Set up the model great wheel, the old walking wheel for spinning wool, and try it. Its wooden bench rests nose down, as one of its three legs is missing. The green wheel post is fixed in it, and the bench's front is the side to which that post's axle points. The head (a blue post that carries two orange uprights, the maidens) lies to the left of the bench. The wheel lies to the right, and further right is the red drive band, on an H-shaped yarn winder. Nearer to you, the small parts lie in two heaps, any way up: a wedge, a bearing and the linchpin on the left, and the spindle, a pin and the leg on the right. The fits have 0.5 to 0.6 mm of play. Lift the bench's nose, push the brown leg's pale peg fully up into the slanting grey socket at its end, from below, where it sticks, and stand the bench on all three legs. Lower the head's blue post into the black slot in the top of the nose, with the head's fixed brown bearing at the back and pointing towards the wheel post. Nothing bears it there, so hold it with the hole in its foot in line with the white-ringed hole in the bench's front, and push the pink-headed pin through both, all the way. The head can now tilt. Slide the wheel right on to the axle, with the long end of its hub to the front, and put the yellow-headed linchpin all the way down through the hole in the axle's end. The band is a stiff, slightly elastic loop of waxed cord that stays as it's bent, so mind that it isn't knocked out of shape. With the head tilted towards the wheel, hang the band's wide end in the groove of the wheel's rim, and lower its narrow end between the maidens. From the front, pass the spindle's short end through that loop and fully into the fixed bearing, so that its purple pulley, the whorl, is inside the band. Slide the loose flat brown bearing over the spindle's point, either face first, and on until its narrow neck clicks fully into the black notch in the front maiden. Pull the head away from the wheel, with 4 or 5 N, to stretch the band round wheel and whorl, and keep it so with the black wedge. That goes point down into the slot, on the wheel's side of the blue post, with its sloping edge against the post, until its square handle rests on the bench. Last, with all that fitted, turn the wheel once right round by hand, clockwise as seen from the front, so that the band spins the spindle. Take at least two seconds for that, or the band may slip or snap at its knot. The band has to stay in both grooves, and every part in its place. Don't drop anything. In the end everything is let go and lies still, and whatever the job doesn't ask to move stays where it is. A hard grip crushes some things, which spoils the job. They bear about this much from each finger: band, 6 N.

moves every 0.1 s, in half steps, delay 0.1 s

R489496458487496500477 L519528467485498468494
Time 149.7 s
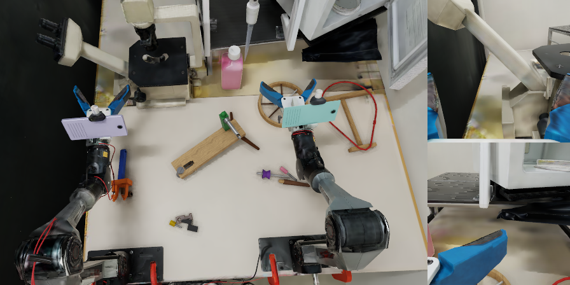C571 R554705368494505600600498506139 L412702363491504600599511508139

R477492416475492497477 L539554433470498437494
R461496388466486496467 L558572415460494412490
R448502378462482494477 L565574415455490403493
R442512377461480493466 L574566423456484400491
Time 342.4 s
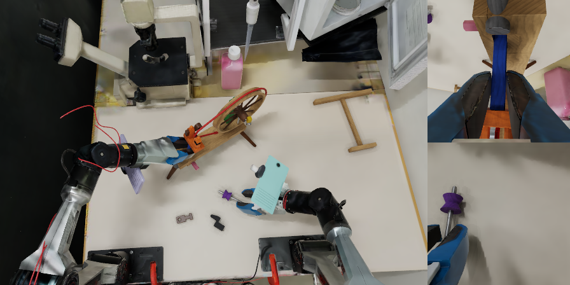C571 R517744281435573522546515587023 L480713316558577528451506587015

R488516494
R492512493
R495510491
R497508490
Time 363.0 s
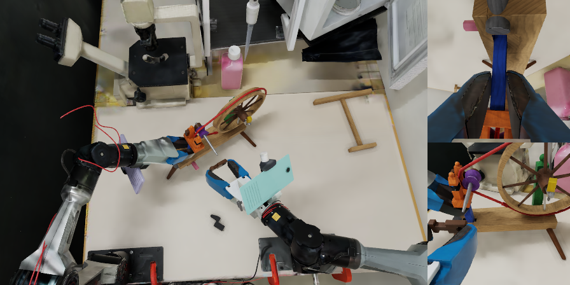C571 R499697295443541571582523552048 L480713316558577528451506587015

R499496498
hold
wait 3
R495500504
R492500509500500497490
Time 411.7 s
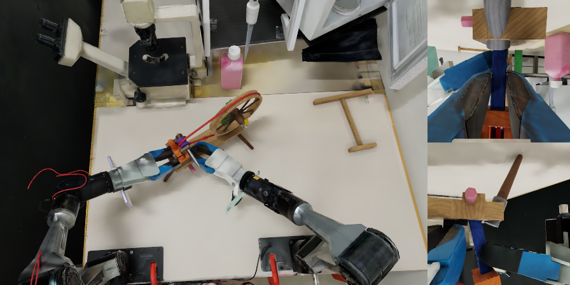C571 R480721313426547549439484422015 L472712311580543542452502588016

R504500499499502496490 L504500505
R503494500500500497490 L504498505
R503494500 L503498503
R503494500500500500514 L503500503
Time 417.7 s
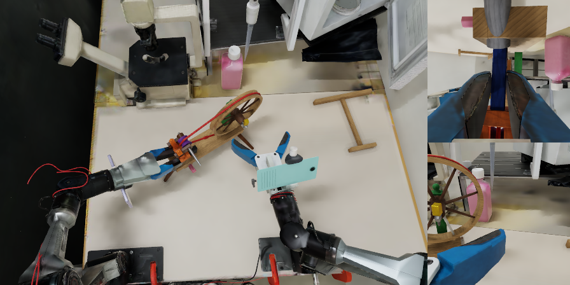C571 R529701321485521597599500516134 L473712311579546541452502588016

R492500499
R492498499
R494500499
hold
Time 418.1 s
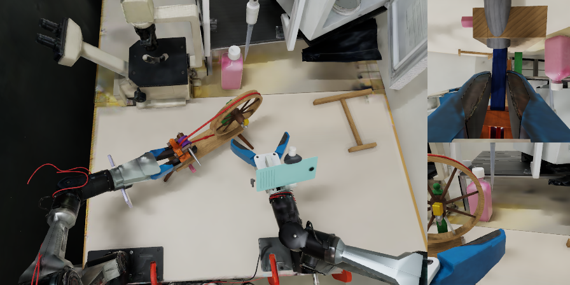C571 R529702321485521596599501515134 L473712311579546541452502588016

hold
hold
hold
R488496523
R475492543
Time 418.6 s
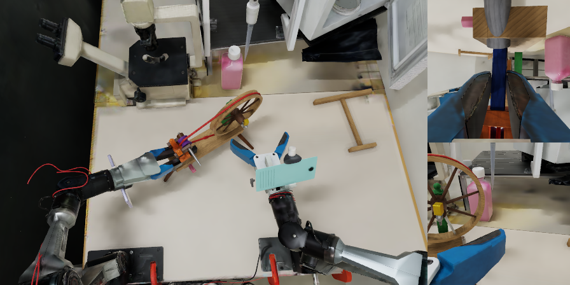C571 R528702321485522596599501515134 L473712311579546541452502588016

R473494537
R468492536501494502500
R469494535500494500500
R474494531
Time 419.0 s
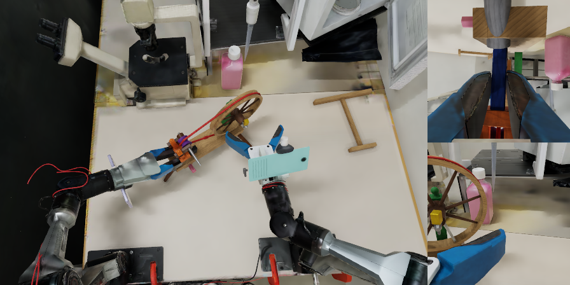C571 R525702326486523596599500514134 L473712311579546541453502588016

R474496526
R478498523
R482498522
R487498516
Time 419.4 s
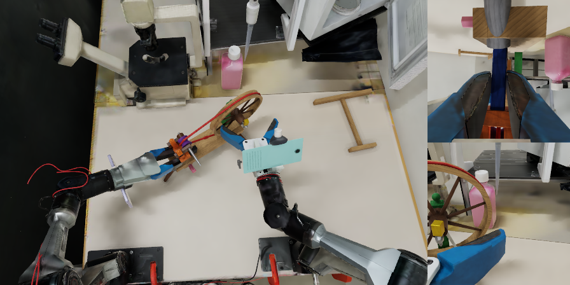C571 R521702332485523596599501515134 L473712311579546541453502588016

R487498513
R487498513
R487498516
R487498516
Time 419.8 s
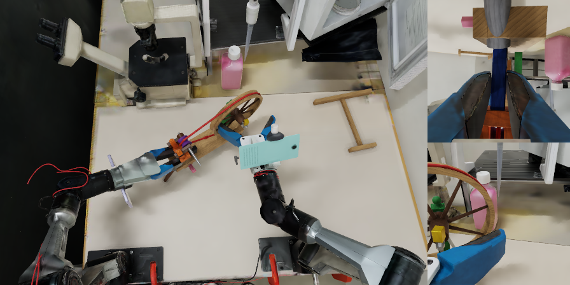C571 R519702334485523596599501515134 L473712311579546541453502588016

R490498513
R493498508
R495500504
R497500503
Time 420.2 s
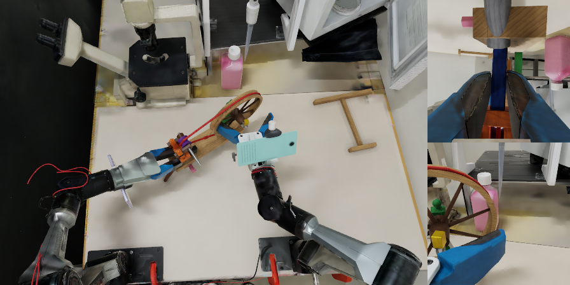C571 R518701336485523596599501515134 L473712311579546541453502588016

hold
R500484500
R504470499
R511460501
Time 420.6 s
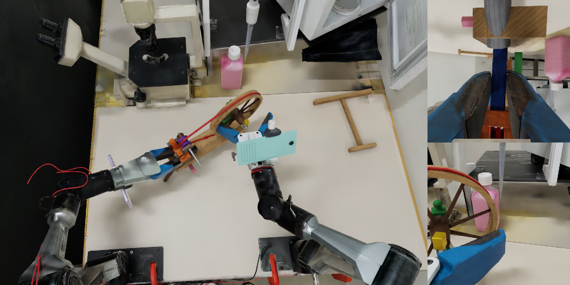C571 R518701336484523596599501516134 L473712311579546541453502588016

R521458504499504498500
R527460509
R534454514498508501500
R542450517501510504500
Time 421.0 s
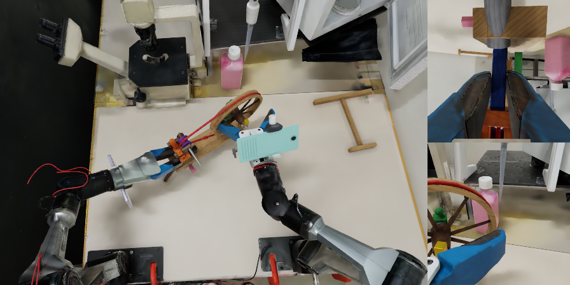C571 R519697336484526595598498517134 L473712311579546541453502588016

R546450519504512505500
R550454521504514505500
R553460522503514503500
R556466522503514503500
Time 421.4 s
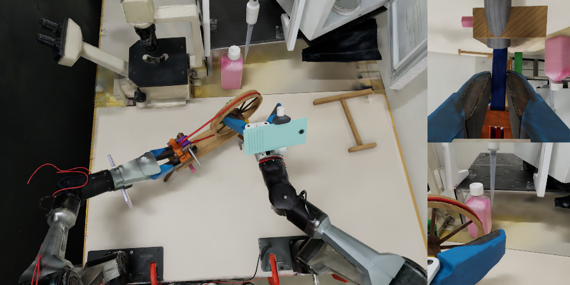C571 R524692339488526596599499513135 L473712311579546541453502588016

R559472522503514503500
R559480522503514503500
R559484522504514502500
R556492522504514502500
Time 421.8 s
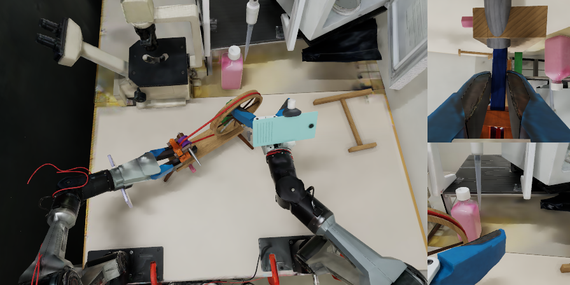C571 R530690343492526596600500508135 L473712311579546541453502588016

R557498521504516502500
R564506523504518499500
R570516523503520497500
R570526521502520496500
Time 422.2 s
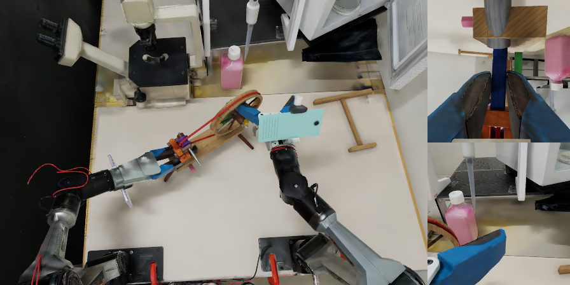C571 R534690346494525597600502505135 L473712311579546541453502588016

R565534517502518496500
R556540512502516496500
R553546512502516496500
R549552510502514493500
